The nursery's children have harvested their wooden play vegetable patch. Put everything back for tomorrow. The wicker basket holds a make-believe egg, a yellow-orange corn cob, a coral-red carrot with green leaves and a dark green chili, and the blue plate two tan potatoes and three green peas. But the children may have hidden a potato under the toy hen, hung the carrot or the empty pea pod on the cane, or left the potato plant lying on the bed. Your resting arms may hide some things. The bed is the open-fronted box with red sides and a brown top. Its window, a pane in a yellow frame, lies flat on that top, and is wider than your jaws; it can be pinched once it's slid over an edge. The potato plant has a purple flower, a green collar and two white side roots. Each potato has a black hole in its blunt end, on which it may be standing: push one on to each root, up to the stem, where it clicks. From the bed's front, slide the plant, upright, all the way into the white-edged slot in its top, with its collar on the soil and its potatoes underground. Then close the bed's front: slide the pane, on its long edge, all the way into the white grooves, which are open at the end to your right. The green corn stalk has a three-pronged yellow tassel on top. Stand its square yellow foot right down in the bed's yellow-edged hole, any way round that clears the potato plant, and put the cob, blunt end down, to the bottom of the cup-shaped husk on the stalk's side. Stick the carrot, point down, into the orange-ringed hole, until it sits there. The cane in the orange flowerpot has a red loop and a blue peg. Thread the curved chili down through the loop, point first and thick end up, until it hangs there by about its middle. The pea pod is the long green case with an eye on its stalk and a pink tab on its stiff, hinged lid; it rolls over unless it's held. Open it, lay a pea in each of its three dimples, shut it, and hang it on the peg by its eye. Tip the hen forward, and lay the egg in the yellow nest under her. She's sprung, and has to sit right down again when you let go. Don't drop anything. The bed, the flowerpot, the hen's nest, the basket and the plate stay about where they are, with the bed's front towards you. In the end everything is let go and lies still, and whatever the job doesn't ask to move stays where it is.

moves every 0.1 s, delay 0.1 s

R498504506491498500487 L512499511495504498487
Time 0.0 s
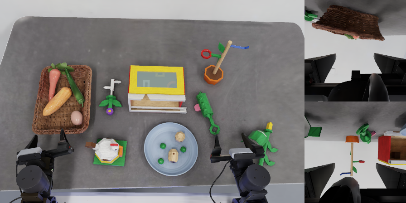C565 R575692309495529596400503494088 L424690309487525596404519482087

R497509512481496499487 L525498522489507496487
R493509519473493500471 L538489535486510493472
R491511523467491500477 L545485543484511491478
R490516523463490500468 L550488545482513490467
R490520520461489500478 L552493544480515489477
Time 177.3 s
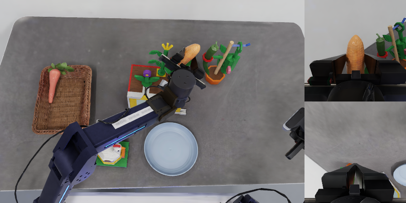C565 R609662303501588548431535437000 L538654365530513595583546468038

L498503500
L498503500
L498503499
L498504499
L498503499
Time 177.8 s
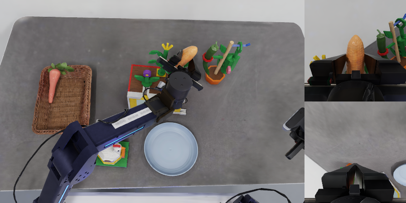C565 R609662303501588548431535437000 L536657365530513595583546468038

L498503499
L498503499
L498503499
L497504500
L498504500
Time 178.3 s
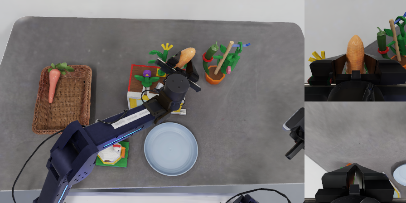C565 R609662303501588548431535437000 L535659365530512595583545468038

L499504501
L499504500
L499504500
L499504501
L499504500
L499504500
L499504500
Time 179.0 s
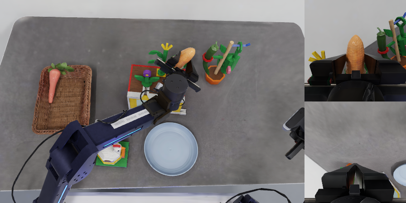C565 R609662303501588548431535437000 L535659365531512594583545467038

L499504500
L499504500
L499503500
L499503500
L499503500
L499503500
L499503500
L499502501
L499502501
L499502501
L499502501
L499502501
L499502500
L499502500
L499502501
L499502501
hold
L499502500499500501514
L499501500499500501512
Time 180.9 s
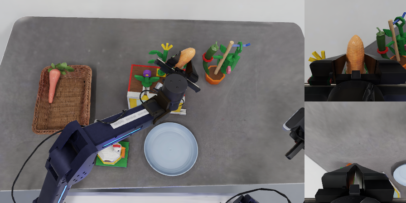C565 R609662303501588548431535437000 L535659365532512594583545466039

L497501493499500501510
L500486484503502496500
L497477473504504496500
L493474468504505497500
L475476471500512506500
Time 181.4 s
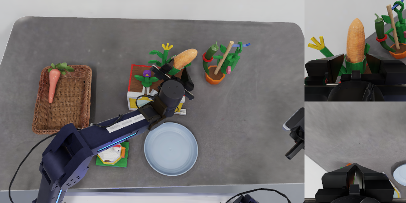C565 R609662303501588548431535437000 L530664360530519594579550465049

L460481474498518515500
L449487483495524522500
L448495486494528527500
L450503489492532529500
L451506491492533530500
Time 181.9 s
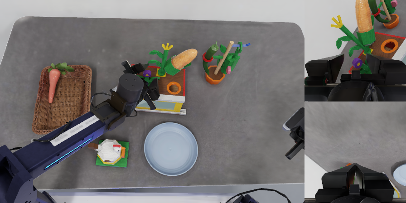C565 R609662303501588548431535437000 L505664352543542579546565440049

L452508495492533531500
L451507498493533531500
L451509500493533530500
L450511501493533530500
L450511502493534530500
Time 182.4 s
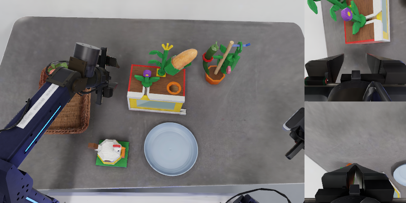C565 R609662303501588548431535437000 L477673353540578547481558420049

L449511503494534531500
L447511505494533531500
L446511508494532532500
L445513512494531532500
L445514514493531532500
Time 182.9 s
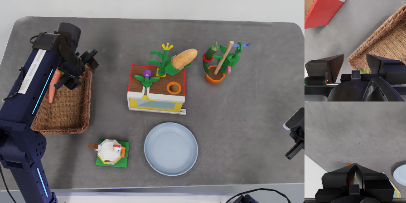C565 R609662303501588548431535437000 L450682355510598518425519436049

L446515520494531531500
L448517525494531531500
L453518532495529530500
L458519537495527529500
L471514534498521521500
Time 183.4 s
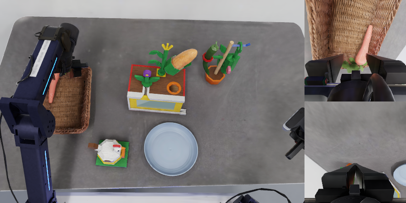C565 R609662303501588548431535437000 L424695363465593506408467477049

L481508529501515514500
L493498521504508506500
L501494515505504502500
L505493511506502499500
L506494510506501498500
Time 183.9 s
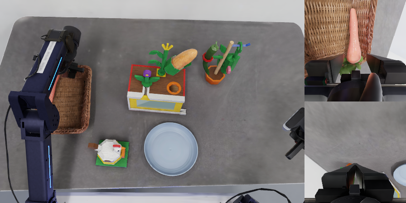C565 R609662303501588548431535437000 L415700369449586508414450495049

L506494510506501498500
L506492510506501498500
L506493508505501498500
L504496505503500498500
L502499502
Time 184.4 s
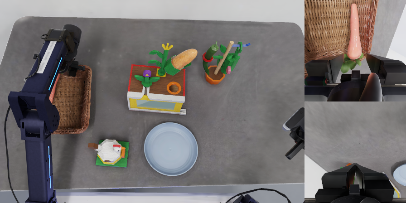C565 R609662303501588548431535437000 L416699372450586512413451494049

hold
hold
hold
hold
L496508501
L492514502
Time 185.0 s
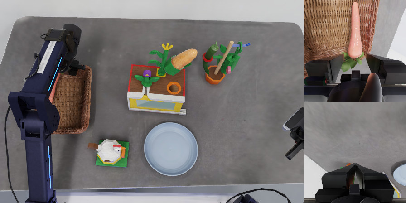C565 R609662303501588548431535437000 L417699372451586513413452493049

L490514503
L491511504
L494510503
L495510502
L495509501
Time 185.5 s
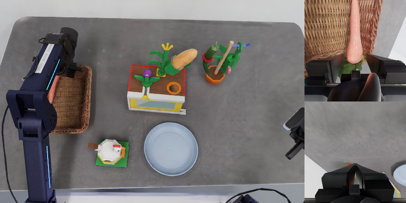C565 R609662303501588548431535437000 L413704373451586513413452492049

L496508501
L496508501
L496509501
L496508501
L498506501499501500460
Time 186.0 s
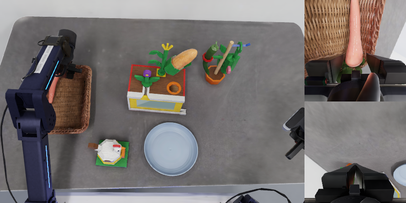C565 R609662303501588548431535437000 L412707373451586513413452492049

L499504500499501500460
L500503500499500500462
L499503500499500501463
L499503499499500500464
L499503500499500500464
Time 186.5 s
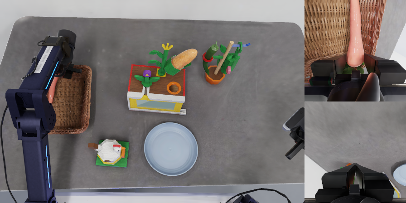C565 R609662303501588548431535437000 L411707374451586513413452493036

L500503500
L500502499
L500502499
L500502499
L500502499
L500502499
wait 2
L500492499
L500483499
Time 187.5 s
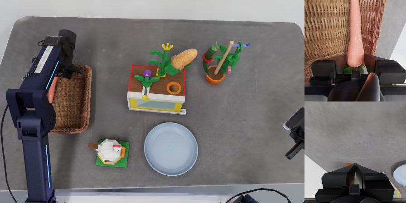C565 R609662303501588548431535437000 L411707374451586513413452493036

L502470498
L505459498502501501490
L522458489506501500490
L537459480510502499490
L550458479515502498490
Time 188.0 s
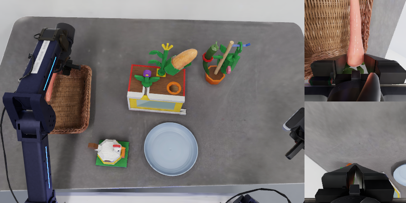C565 R609662303501588548431535437000 L415696370452587513412453494036

L553460480518501498490
L553462480518501498490
L552461480519501498490
L552461481520500498490
L552461481520500497490
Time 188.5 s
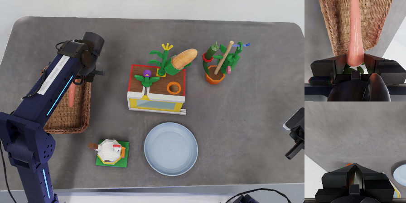C565 R609662303501588548431535437000 L442681358458584535409459489036

L553462482520500497490
L554462483521500496490
L554464484522500496490
L555464485522501496490
L556464489524501495490
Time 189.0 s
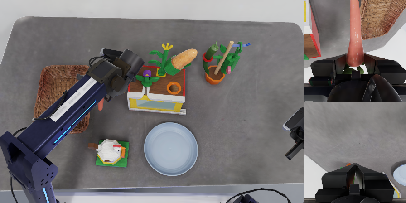C565 R609662303501588548431535437000 L470668349465573558407468484036

L557464491525501495490
L559467495526501494490
L560468497527501494490
L561471502529501493490
L561473506530502492490
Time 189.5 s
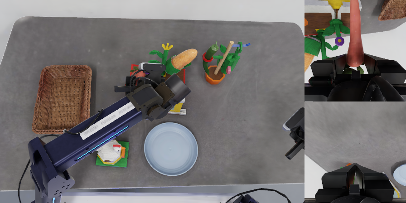C565 R609662303501588548431535437000 L501657345474551582404481481036

L559477512531502492490
L557479515531502492490
L543483515525501493490
L529483512519501494490
L511483506511499496490
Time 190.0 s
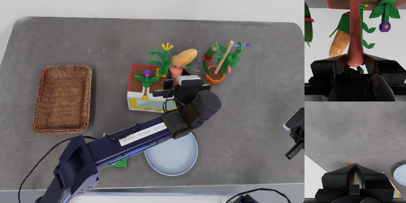C565 R609662303501588548431535437000 L527654350483517597401497484036

L502485500505499497490
L497488498502499498490
L497489498
L498489498
L498489498502499498490
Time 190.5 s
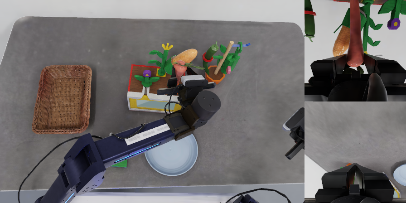C565 R609662303501588548431535437000 L530653351484512598401499484036

L498491498
L498494499
L499496499
hold
hold
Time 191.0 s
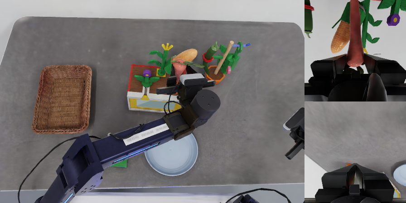C565 R609662303501588548431535437000 L529651351483511598402501483036

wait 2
L500509500
L501518500
L501529500
L501535501
L501538501
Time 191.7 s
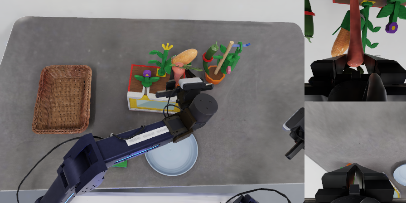C565 R609662303501588548431535437000 L529657351483510598402502483036

L502536501
L502523501
L501520501
L501521501
L501524501
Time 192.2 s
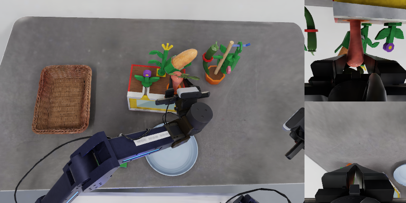C565 R609662303501588548431535437000 L529668351483510598402502482036

L501519501
L501514501
L500514501
L500515501
L500514501
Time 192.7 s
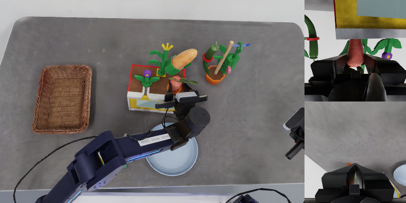C565 R609662303501588548431535437000 L529675351483510598402502482036

L501510501
L501510501
L500512501
L500513501
L501510501
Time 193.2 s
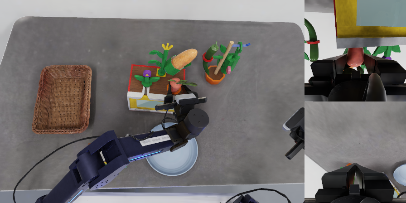C565 R609662303501588548431535437000 L529678351483510598402503482036

L501508501
L501506501
L501506500
L501506501
L501506500
L501505500
L500503500
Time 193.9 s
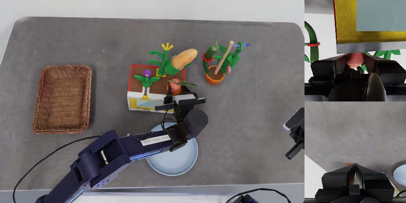C565 R609662303501588548431535437000 L529679351483510598402502483036

hold
hold
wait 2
L500500500500499500514
L500500500500499500514
R500500500500500500514 L500499496500499500512
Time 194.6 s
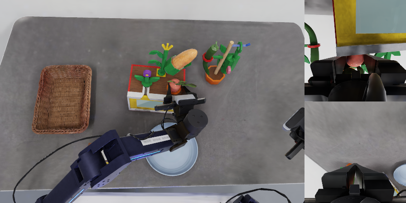C565 R609662303501588548431535437000 L529680351483511598402501483042

R500500500500500500512 L501497492
R500500500500500500527 L503495485
R500500500500500500519 L503493480
R500500500500500500530 L503489475
R500500500500500500521 L503487471
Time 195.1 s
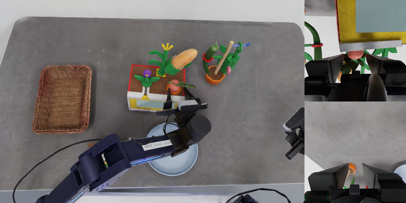C565 R609662303501588548431535437034 L530680345483511598402500483049

R500500500500500500528 L494480468497506500505
R500500500500500500518 L484475466495513501505
R500500500500500500513 L474467465491521501509
R500500500500500500505 L470466464489526501507
L469466463488528502510
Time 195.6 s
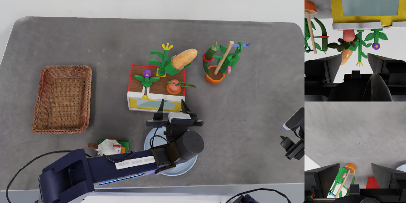C565 R609662303501588548431535437069 L521667327506520598400496507060

L471469464488527502507
L478478472491522503507
L484486479493516503500
L493496489496509503500
L498498496498504501500
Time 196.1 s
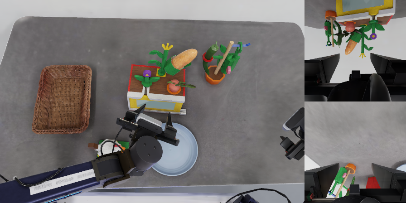C565 R609662303501588548431535437069 L512657315533533589407497536069

hold
L499497500
L499496500
L500496500
L500497500
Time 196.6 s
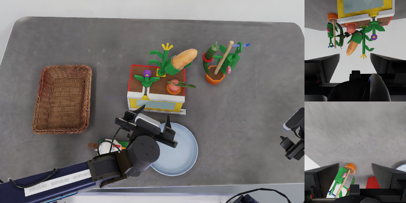C565 R609662303501588548431535437069 L512657315534534588407496538069

L500498500
L500498500
hold
hold
hold
hold
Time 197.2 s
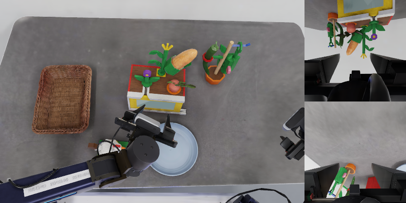C565 R609662303501588548431535437069 L512657315534534587407497538069

hold
hold
hold
hold
hold
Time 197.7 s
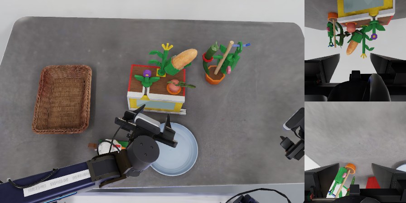C565 R609662303501588548431535437069 L512657315535534588407497538069

hold
hold
hold
hold
hold
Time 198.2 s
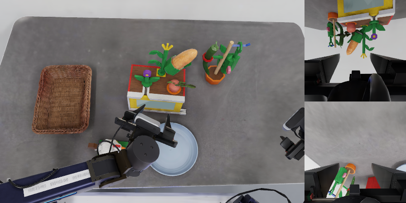C565 R609662303501588548431535437069 L512657315535534588407497538069

done
